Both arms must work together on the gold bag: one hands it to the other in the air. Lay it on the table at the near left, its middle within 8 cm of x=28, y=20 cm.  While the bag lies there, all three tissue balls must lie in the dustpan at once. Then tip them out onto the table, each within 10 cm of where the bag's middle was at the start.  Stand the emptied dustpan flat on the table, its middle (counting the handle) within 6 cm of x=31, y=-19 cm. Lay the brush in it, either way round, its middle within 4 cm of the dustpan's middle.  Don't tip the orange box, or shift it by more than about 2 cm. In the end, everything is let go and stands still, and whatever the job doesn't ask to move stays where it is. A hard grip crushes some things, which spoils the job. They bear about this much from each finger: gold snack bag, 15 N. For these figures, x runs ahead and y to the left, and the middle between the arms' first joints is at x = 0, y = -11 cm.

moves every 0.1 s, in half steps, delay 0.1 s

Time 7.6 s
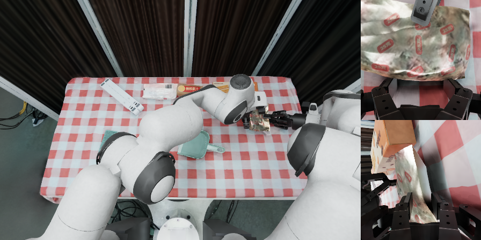C567 R602715342423551537546586479028e585598267 L582721343534594499497500400065e475623272

R475476498500496507500 L534494488498504492500
R475476498500496507500 L534494488498504492500
R475476498500496507500 L534494488498504492500
R475476498500496507500 L534494488498504492500
R475476498500496507500 L534494488498504492500
R475476498500496507500 L534494488498504492500
R475476498500496507500 L534494488498504492500
R475476498500496507500 L534494488498504492500
R475476498500496507500 L534494488498504492500
R475476498500496507500 L534494488498504492500
R476476496500496507500 L534494488498504492500
R476476496500496507500 L534494488498504492500
R483480501500496507500 L519494493498504492500
R492486505500496507500 L502492497498504492500
R492488505500496507522 L488482500499506494500
R493490503500496507522 L476470501499508497500
R497490501498496506520 L487454501499510502500
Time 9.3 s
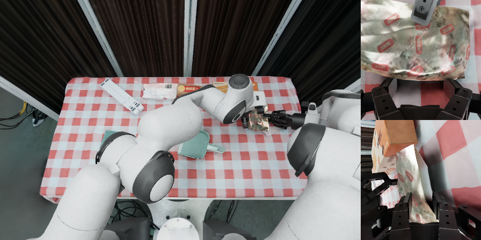C567 R601715343422550537546587479035e585598267 L581721344534594499497501400065e474623272

R504492500498498503509 L503442499499512509500
R511498498 L518452498497512508500
R513498499 L532468502498510506500
R513498499 L529484502499508502500
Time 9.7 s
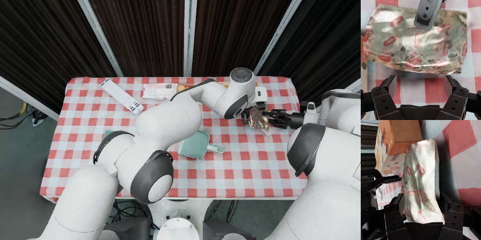C567 R600714343421549537544587480050e585598267 L580714345532595498494500400065e474621272

R513498499 L521502504
R511498498 L512512503
R511498498 L505514503
R511498498 L503510502
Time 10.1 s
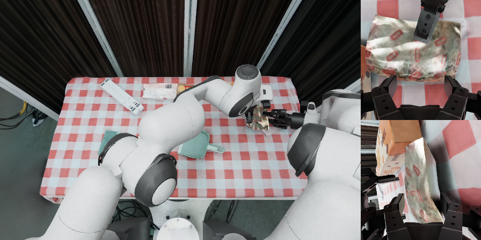C567 R600714343420548536543588480050e586598267 L583713345531595498494500400065e476623271

R508500498 L505506503
R507500497 L506502502
L506502499
L506500499
